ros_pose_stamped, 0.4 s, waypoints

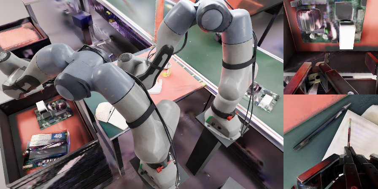R 383 137 34, 1 -1 -100, -85 53 -1, 4. L 691 592 101, 21 -4 -98, 3 100 -3, 66. Camera -248 475 940, 53 -37 -76, -56 -83 0
right_pose: {position: {x: 0.3832, y: 0.1367, z: 0.0344}, orientation: {x: -0.485, y: 0.874, z: -0.005, w: 0.000}}
right_gripper: {position: 0.0037}
left_pose: {position: {x: 0.6909, y: 0.5921, z: 0.1007}, orientation: {x: 0.014, y: 0.994, z: -0.018, w: 0.108}}
left_gripper: {position: 0.0664}

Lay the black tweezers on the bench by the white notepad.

right_pose: {position: {x: 0.3842, y: 0.1428, z: 0.0299}, orientation: {x: -0.486, y: 0.874, z: 0.001, w: 0.000}}
right_gripper: {position: 0.0001}
left_pose: {position: {x: 0.6716, y: 0.5829, z: 0.0977}, orientation: {x: 0.016, y: 0.995, z: -0.022, w: 0.092}}
left_gripper: {position: 0.0661}
